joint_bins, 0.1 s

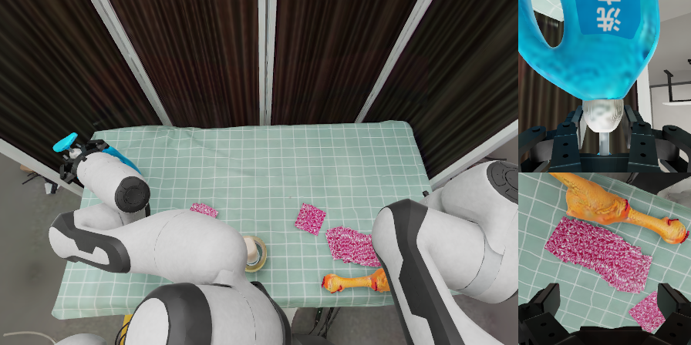R joints -21 -29 7 -155 4 127 92, 357 -339 240, 0 0 -100, -43 90 0, 85. L joints 107 -56 -102 -150 -37 195 98, 518 490 255, 46 79 -40, -86 51 0, 32. Camera 198 -37 890, 42 5 -90, 8 -100 -2

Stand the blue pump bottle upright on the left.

128 128 128 128 128 128 128 255 128 128 128 128 128 129 128 0
